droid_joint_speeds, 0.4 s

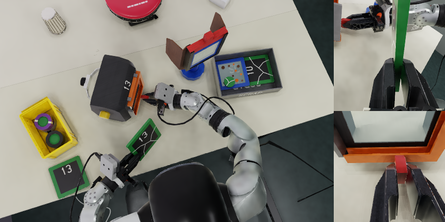R joints -49 -30 55 36 43 -5 29, 357 9 36, 45 82 -35, 88 -48 0, 10. L joints 25 46 -4 -35 -48 14 -32, 181 78 104, 54 -82 -20, -72 -57 39, 7. Camera 81 20 955, 23 -7 -97, -28 -96 0

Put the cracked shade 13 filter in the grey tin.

[0.01, -0.01, 0.00, -0.03, 0.00, 0.02, -0.02, 0.63, -0.33, 0.48, 0.17, 0.01, 0.00, 0.20, -0.23, 1.00]
